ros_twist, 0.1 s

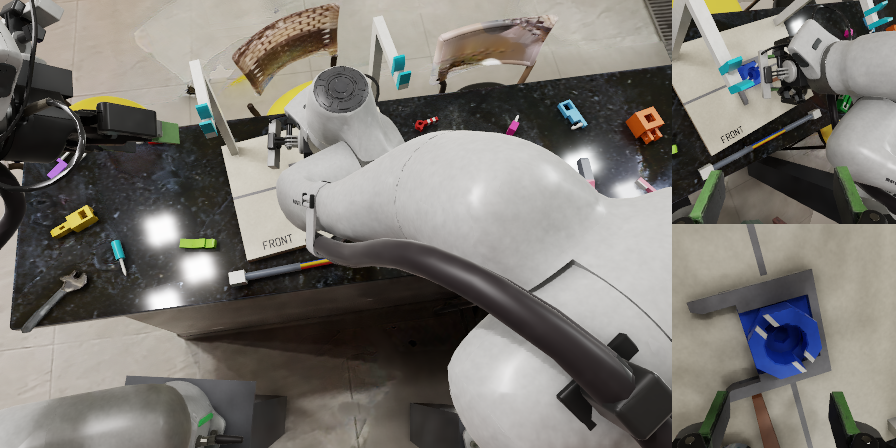R 475 37 86, 16 6 -99, 99 6 16, 68. L 344 239 422, 32 -53 -78, -12 -85 52, 73. Camera 75 5 917, 32 2 -95, 4 -100 -1

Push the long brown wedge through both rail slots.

right_twist: {linear: {x: -0.055, y: -0.059, z: -0.005}, angular: {x: 0.20, y: 0.03, z: -0.70}}
right_gripper: {position: 0.063}
left_twist: {linear: {x: 0.000, y: 0.000, z: 0.000}, angular: {x: 0.00, y: 0.00, z: 0.00}}
left_gripper: {position: 0.073}
